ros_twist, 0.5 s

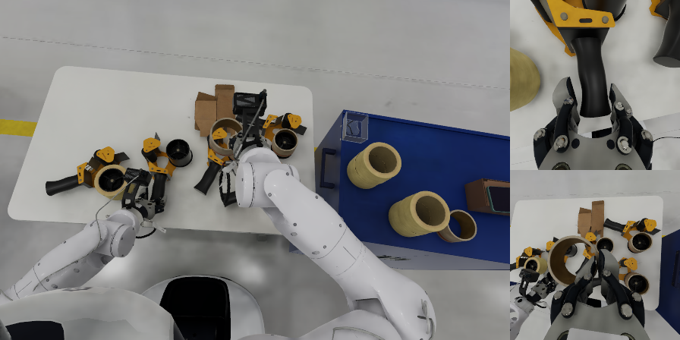R 469 -236 313, 73 12 -67, 4 -99 -14, 5. L 384 32 39, 61 -23 -76, -23 -97 12, 54. Camera 154 -205 934, 34 -8 -94, -3 -100 8

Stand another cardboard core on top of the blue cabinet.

right_twist: {linear: {x: -0.036, y: -0.193, z: -0.050}, angular: {x: 0.18, y: 0.04, z: -0.65}}
right_gripper: {position: 0.000}
left_twist: {linear: {x: 0.000, y: 0.000, z: 0.000}, angular: {x: 0.00, y: 0.00, z: 0.00}}
left_gripper: {position: 0.013}
